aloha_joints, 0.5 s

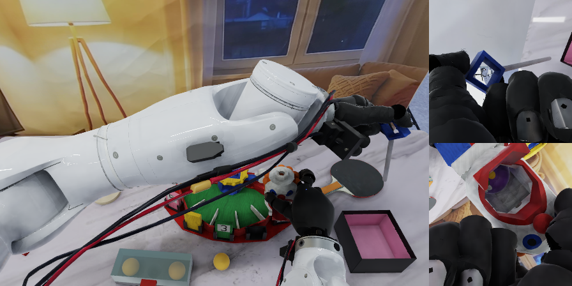R joints -109 -72 68 -115 -43 33 -25, 447 -168 187, 73 45 -51, -56 83 -6, 68, tips -77 -84 192, -64 -175 208, -50 -116 104, -25 -109 113, -14 -106 107. L joints 18 -85 -15 -89 -79 38 26, 417 -288 406, -17 -99 1, 65 -12 -75, 32, tips -26 111 211, -7 142 206, -23 116 122, -2 109 119, 11 106 111. Camera 82 -8 695, 72 1 -69, 0 -100 -1
[0.310, -1.476, -0.264, -1.550, -1.380, 0.658, 0.449, 0.34, -0.026, 0.111, 0.211, -0.007, 0.142, 0.206, -0.023, 0.116, 0.122, -0.002, 0.109, 0.119, 0.011, 0.106, 0.111, -1.910, -1.262, 1.186, -2.014, -0.744, 0.581, -0.437, 0.73, -0.077, -0.084, 0.192, -0.064, -0.175, 0.208, -0.050, -0.116, 0.104, -0.025, -0.109, 0.113, -0.014, -0.106, 0.107]

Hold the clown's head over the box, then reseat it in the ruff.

[0.310, -1.476, -0.264, -1.550, -1.380, 0.658, 0.449, 0.18, -0.026, 0.111, 0.211, -0.007, 0.142, 0.206, -0.023, 0.116, 0.122, -0.002, 0.109, 0.119, 0.011, 0.106, 0.111, -2.277, -1.064, 1.509, -2.096, -0.625, 0.370, -0.566, 0.51, -0.077, -0.084, 0.192, -0.064, -0.175, 0.208, -0.050, -0.116, 0.104, -0.025, -0.109, 0.113, -0.014, -0.106, 0.107]
